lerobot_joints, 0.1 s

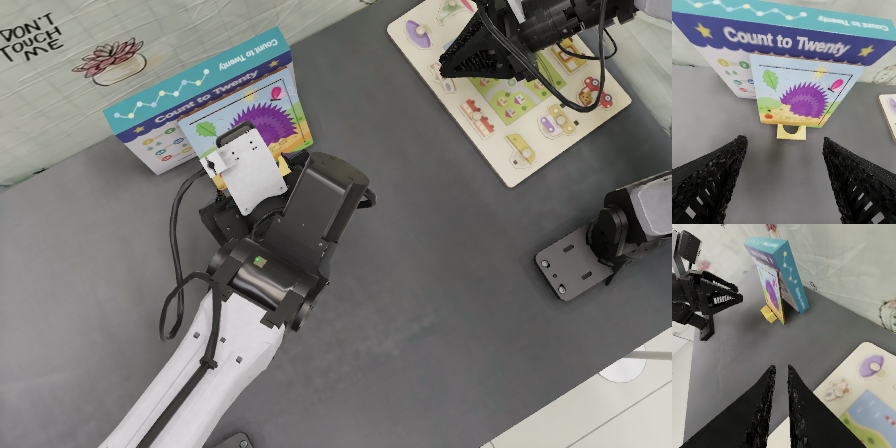R joints -10 83 49 -47 -56 -47, 274 -214 138, 24 80 -55, 73 -52 -44, 16. L joints -59 90 56 -27 -36 -52, 270 49 124, 70 -5 -71, 0 -100 7, 83. Camera 66 62 801, 17 -10 -98, -50 -86 0
{"right_j1.pos": -10.2, "right_j2.pos": 83.0, "right_j3.pos": 49.3, "right_j4.pos": -46.8, "right_j5.pos": -56.1, "right_j6.pos": -47.3, "right_grip.pos": 17, "left_j1.pos": -59.3, "left_j2.pos": 89.9, "left_j3.pos": 56.4, "left_j4.pos": -26.8, "left_j5.pos": -35.9, "left_j6.pos": -51.5, "left_grip.pos": 88}

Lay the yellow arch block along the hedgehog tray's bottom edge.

{"right_j1.pos": -10.2, "right_j2.pos": 83.0, "right_j3.pos": 49.3, "right_j4.pos": -46.8, "right_j5.pos": -56.1, "right_j6.pos": -47.3, "right_grip.pos": 17, "left_j1.pos": -58.9, "left_j2.pos": 83.5, "left_j3.pos": 52.2, "left_j4.pos": -32.9, "left_j5.pos": -35.2, "left_j6.pos": -50.8, "left_grip.pos": 89}
